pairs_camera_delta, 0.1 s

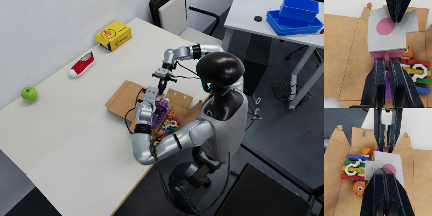R -8 -68 1015, -26 96 11, -94 -28 22, 0. L -32 -15 1018, 26 -14 96, 94 27 -21, 5. Camera 958, 0 -59 -81

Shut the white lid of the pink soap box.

R: position x=+3 y=+7 z=+8 rotation rx=-0.5 ry=+0.3 rz=-0.3 | L: position x=+0 y=+0 z=+0 rotation rx=+0.0 ry=+0.1 rz=+0.0 grip=-5
